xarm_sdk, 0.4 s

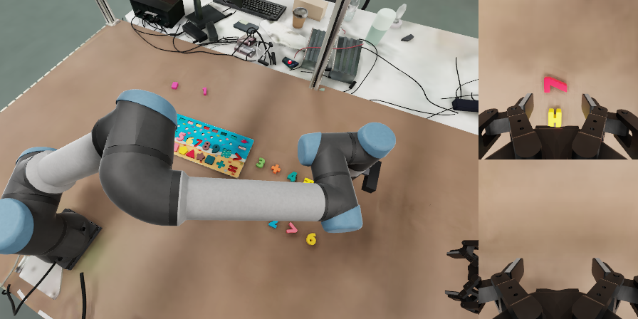R 373 -463 159, 0 1 -100, -100 -1 0, 85. L 517 -154 64, 0 1 -100, -100 -2 0, 60. Camera 156 -2 760, 40 20 -89, 44 -90 0
right.set_servo_cartesian([373.1, -463.0, 159.2, -179.9, 0.3, -89.2])
right.set_gripper_position(849)
left.set_servo_cartesian([517.2, -154.3, 63.8, -179.9, 0.5, -89.1])
left.set_gripper_position(600)

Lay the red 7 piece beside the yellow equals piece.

right.set_servo_cartesian([373.0, -463.0, 159.4, -179.9, 0.3, -89.2])
right.set_gripper_position(850)
left.set_servo_cartesian([488.1, -101.0, 151.3, -179.8, 0.4, -89.1])
left.set_gripper_position(850)
